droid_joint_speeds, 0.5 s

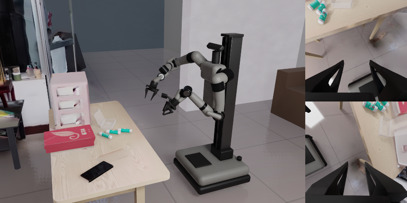R joints -42 61 -42 -134 19 62 -28, 516 -135 142, 48 23 -85, 85 -37 37, 44. L joints 14 8 -29 -149 13 89 19, 449 17 76, 64 -27 -72, -40 -92 -1, 69. Torso joints 391. Base. Camera 1167 1694 824, -33 -88 -34, -94 35 0

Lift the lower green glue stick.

[0.00, 0.00, 0.00, 0.00, 0.00, 0.00, 0.00, 0.50, 0.00, 0.00, 0.00, 0.00, 0.00, 0.00, 0.00, 0.22, 0.000, 0.048, 0.018, -0.010]
